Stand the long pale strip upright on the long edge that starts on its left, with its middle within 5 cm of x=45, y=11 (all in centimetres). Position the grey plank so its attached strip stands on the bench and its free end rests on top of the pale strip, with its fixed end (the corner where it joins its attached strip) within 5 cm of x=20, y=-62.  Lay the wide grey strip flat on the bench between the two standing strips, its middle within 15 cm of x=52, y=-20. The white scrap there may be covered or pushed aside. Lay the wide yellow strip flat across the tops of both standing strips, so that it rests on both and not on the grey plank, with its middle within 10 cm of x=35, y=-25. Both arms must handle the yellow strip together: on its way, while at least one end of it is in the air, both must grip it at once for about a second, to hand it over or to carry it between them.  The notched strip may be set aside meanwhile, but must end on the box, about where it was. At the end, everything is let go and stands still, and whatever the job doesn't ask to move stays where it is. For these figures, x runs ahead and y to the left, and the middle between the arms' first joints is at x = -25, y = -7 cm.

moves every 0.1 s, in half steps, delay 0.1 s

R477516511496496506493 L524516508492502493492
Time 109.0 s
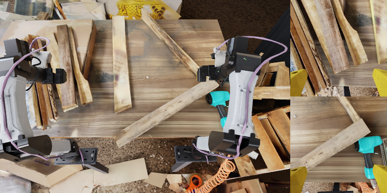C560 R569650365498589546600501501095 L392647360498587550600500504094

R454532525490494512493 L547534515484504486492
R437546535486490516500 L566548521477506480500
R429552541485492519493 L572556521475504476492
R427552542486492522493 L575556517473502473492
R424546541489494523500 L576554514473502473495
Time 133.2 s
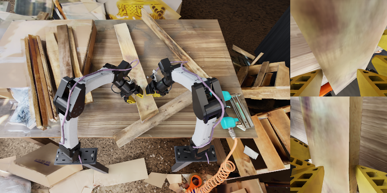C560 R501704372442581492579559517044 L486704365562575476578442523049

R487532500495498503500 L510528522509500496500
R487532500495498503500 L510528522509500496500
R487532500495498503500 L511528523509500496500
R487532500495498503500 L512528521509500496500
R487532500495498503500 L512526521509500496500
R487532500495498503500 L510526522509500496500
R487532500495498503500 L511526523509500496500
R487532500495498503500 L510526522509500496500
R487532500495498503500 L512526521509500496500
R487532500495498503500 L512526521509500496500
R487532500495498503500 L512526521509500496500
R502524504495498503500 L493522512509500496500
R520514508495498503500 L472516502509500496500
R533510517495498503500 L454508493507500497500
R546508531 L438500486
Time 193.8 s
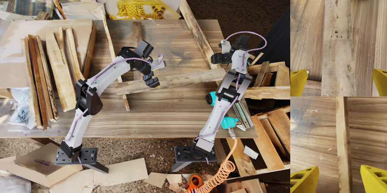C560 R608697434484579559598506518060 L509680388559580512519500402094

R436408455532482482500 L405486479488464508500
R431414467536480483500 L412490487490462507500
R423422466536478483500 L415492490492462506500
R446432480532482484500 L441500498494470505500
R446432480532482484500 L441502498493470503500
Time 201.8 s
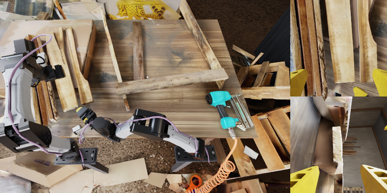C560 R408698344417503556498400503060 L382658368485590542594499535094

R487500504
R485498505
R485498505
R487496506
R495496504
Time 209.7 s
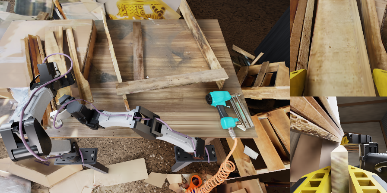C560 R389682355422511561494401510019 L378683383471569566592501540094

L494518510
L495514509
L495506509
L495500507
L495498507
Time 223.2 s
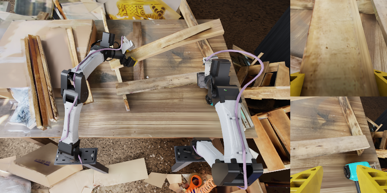C560 R570655372517562576597478496048 L480683427583549526532497405077

R474488488493498537500 L502496490
R473486491495498536500 L499498494
R479482493496500533500 L498498496
R477482493498500532500
R470484492500498531500 L496500497
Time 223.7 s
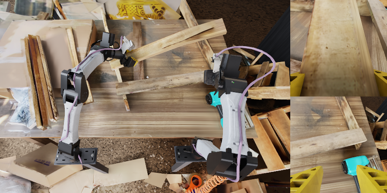C560 R576655372517569571598485491048 L480682426585547525530496405077

R470482492501498530500 L496500497
R468482493501498529500
R469480495501500529500
R467480496502498528500
R462482494503498525500
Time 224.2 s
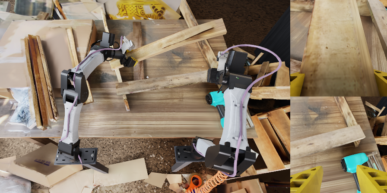C560 R580655373516572568599489488048 L480682426585547525530496405077

R456482492505496524500
R453482494505494524500
R451480495507494523500
R454480496507496523500
R454480496506496522500
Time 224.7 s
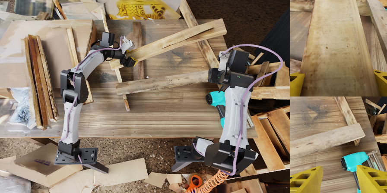C560 R580655372515573567599491488048 L480682426585547524530496405077

R460482495508498521500
R469486495506498517500
R479492494503500512500
R490496498501502506500
R496498500
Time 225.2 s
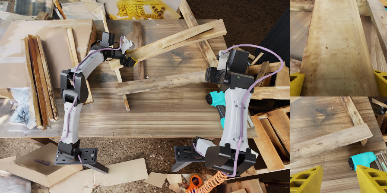C560 R576653372508572569599499489048 L480682425585548524530496405077

hold
hold
hold
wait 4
L499528503498500510490
L498556505495500518490
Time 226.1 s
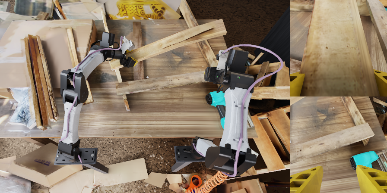C560 R575653371508572569599501488048 L480682425585548524530496405077

L495576509493500523490
L497588512493498526490
L502596513492500520490
L505604506488500517490
L508602503488500512490
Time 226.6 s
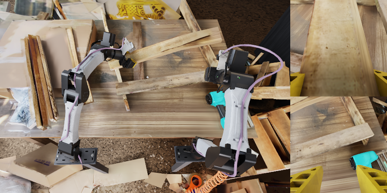C560 R575653371508572569599500488048 L478687426579556525530500405077

L508594503489500510490
L509586500490502507490
L510582502489502505490
L511576504491502504490
L511572504491502504490
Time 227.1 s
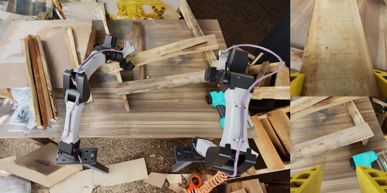C560 R575653371508572569599500488048 L478693426576560525531500405077

L511568504490502503490
L511564504492502502490
L512562503492502502518
L511560504492502502518
L510556502492502502516
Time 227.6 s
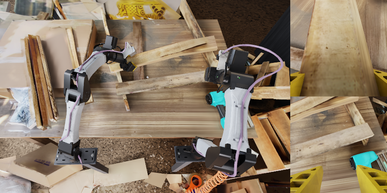C560 R575653371508572569599500488048 L479692427578557525529502404086

L496578491481496511500
L484596486473492518500
L479588484471492518500
L472552484477492513500
L468514484484492508500
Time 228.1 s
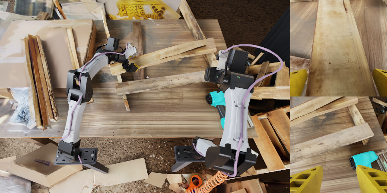C560 R575653372508572569599500488048 L482697428580555524527502404094

L467482487489494501500
L467464487492496497500
L454442487496496495500
L442428481497496493500
L431408473498498492500
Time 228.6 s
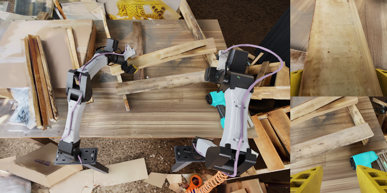C560 R575653372508572569599500488048 L478699428579557523529498404094

L428392471501500493500
L428386466503502492500
L429392463501502493500
L429400459498504492500
L429408454497504493500
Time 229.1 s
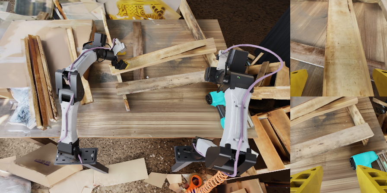C560 R575653372508572569599500488048 L464685427581553526531499405094

L451426459497504495500
L472436465498504496500
L491442469
L498446472
L498446477
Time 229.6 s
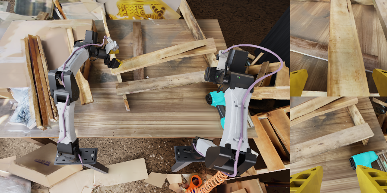C560 R575653372508572569599500488048 L458683425581553524531496405094

L498444479
L498448481
L497462486
L497482493
L497504499
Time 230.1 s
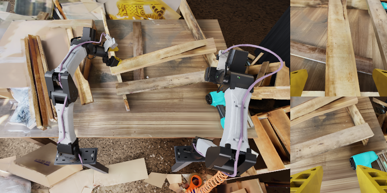C560 R575653372508572569599500488048 L458674422583551524529498404094

L499516503
L500516504
L500516504
L500516504
L500516504
L500514504
L500514504
L500514504
L500514504
L500512504
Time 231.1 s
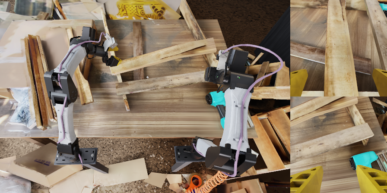C560 R575653372508572569599500488048 L458674421583551523529497404094

L499508503
L499504503
hold
hold
hold
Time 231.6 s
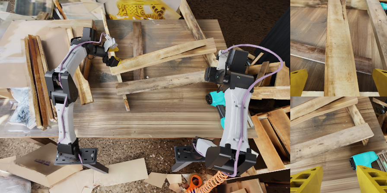C560 R575653372508572569599500488048 L458675422583551523529497404094

hold
hold
hold
hold
hold
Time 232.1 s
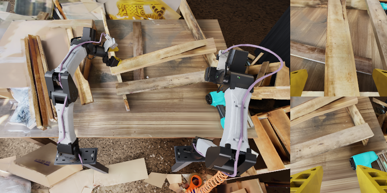C560 R575653372508572569599500488048 L458675422583551523529497404094

hold
hold
hold
hold
hold
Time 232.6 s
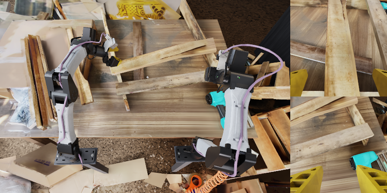C560 R575653372508572569599500488048 L458675422582551523529497404094

done
